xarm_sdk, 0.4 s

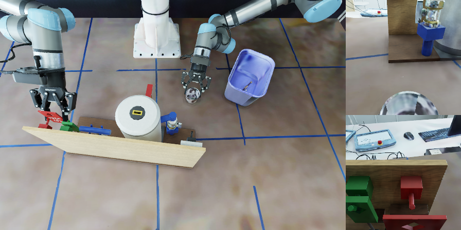R 573 -334 223, 70 -11 -71, -16 -99 0, 56. L 384 170 37, 80 -23 -56, -27 -96 1, 68. Camera 849 21 817, -42 6 -91, 5 100 4
right.set_servo_cartesian([573.3, -334.2, 223.3, -179.9, -44.9, -9.4])
right.set_gripper_position(539)
left.set_servo_cartesian([384.1, 170.4, 37.4, 179.2, -55.9, -15.3])
left.set_gripper_position(651)

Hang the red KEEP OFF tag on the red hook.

right.set_servo_cartesian([581.7, -335.5, 222.6, -179.2, -44.8, -9.9])
right.set_gripper_position(151)
left.set_servo_cartesian([382.7, 171.7, 38.6, 179.3, -55.9, -15.4])
left.set_gripper_position(849)
